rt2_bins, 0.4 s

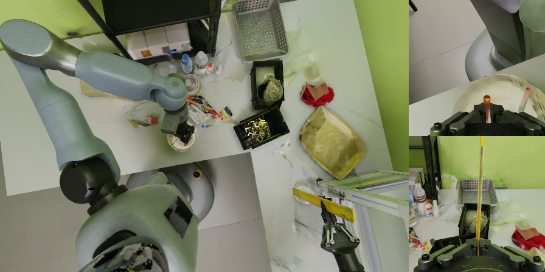R 432 -243 400, 44 74 -50, 86 -51 -1, 3. L 225 157 137, -21 -41 -89, -67 73 -17, 8. Camera 258 89 1052, 5 5 -100, 78 -62 1

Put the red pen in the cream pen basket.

0 128 128 128 128 128 128 255 127 128 111 128 128 128 255
